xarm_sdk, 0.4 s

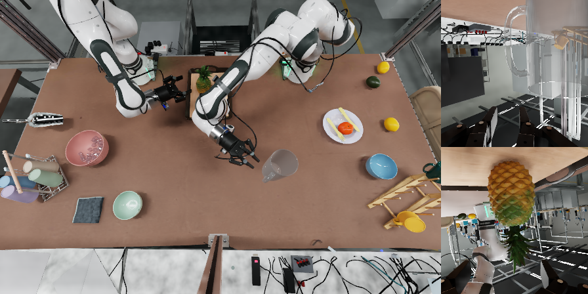R 212 -161 195, -56 82 -12, -83 -54 13, 89. L 652 159 226, 68 74 0, -73 68 7, 32. Camera 824 28 930, -33 -2 -94, 0 100 -2
right.set_servo_cartesian([212.5, -161.1, 195.3, 134.1, 79.7, -102.2])
right.set_gripper_position(844)
left.set_servo_cartesian([651.7, 159.0, 225.5, 91.7, 85.9, 139.1])
left.set_gripper_position(305)

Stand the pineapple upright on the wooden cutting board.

finish()
